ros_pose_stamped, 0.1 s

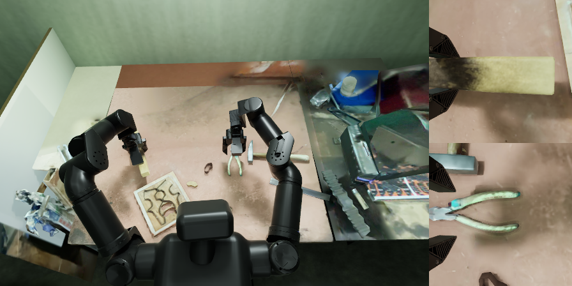R 541 -130 65, 0 0 -100, 1 100 0, 61. L 551 345 77, 24 9 -97, -35 94 0, 40. Camera -124 -49 1155, 55 1 -83, -1 -100 -2
right_pose: {position: {x: 0.5408, y: -0.1296, z: 0.0651}, orientation: {x: 0.003, y: 1.000, z: 0.001, w: 0.001}}
right_gripper: {position: 0.0614}
left_pose: {position: {x: 0.5509, y: 0.3445, z: 0.0768}, orientation: {x: -0.177, y: 0.976, z: 0.024, w: 0.127}}
left_gripper: {position: 0.0398}

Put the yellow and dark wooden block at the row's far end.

right_gripper: {position: 0.0617}
left_pose: {position: {x: 0.5530, y: 0.3455, z: 0.0797}, orientation: {x: -0.179, y: 0.975, z: 0.024, w: 0.130}}
left_gripper: {position: 0.0000}
